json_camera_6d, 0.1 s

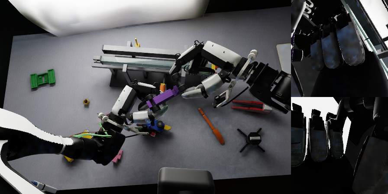R 88 -37 620, -88 32 -36, 43 86 -29, 46, tips 47 108 71, 50 38 77, 23 76 8, 36 74 -7, 49 74 -22. L 54 15 684, 81 -15 -57, 2 -96 28, 10, tips 27 -96 61, 26 -60 64, 13 -81 3, 28 -79 -10, 44 -78 -23. Camera 852, -11 -29 -95
{"right": {"position": [0.088, -0.037, 0.620], "rotation": [-0.217, 0.410, 0.886, 0.428, 0.856, -0.291], "gripper": 0.046, "thumb": [0.047, 0.108, 0.071], "index": [0.050, 0.038, 0.077], "middle": [0.023, 0.076, 0.008], "ring": [0.036, 0.074, -0.007], "little": [0.049, 0.074, -0.022]}, "left": {"position": [0.054, 0.015, 0.684], "rotation": [0.592, 0.240, 0.769, 0.022, -0.959, 0.283], "gripper": 0.010, "thumb": [0.027, -0.096, 0.061], "index": [0.026, -0.060, 0.064], "middle": [0.013, -0.081, 0.003], "ring": [0.028, -0.079, -0.010], "little": [0.044, -0.078, -0.023]}}

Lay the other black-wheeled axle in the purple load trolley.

{"right": {"position": [0.081, -0.029, 0.622], "rotation": [-0.234, 0.439, 0.868, 0.443, 0.843, -0.307], "gripper": 0.000, "thumb": [0.047, 0.109, 0.071], "index": [0.050, 0.038, 0.077], "middle": [0.023, 0.076, 0.008], "ring": [0.036, 0.074, -0.007], "little": [0.049, 0.074, -0.022]}, "left": {"position": [0.054, 0.015, 0.685], "rotation": [0.592, 0.240, 0.769, 0.023, -0.959, 0.282], "gripper": 0.000, "thumb": [0.027, -0.097, 0.061], "index": [0.026, -0.060, 0.064], "middle": [0.013, -0.081, 0.003], "ring": [0.028, -0.079, -0.010], "little": [0.044, -0.078, -0.023]}}
